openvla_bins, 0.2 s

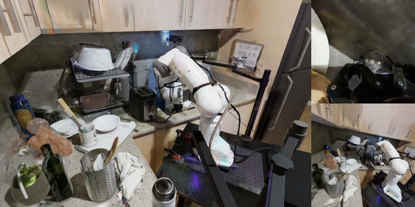R 202 160 1421, 9 97 22, -42 23 -88, 61. Camera 818, 0 -89 -46

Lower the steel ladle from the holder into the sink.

128 128 129 128 128 128 218
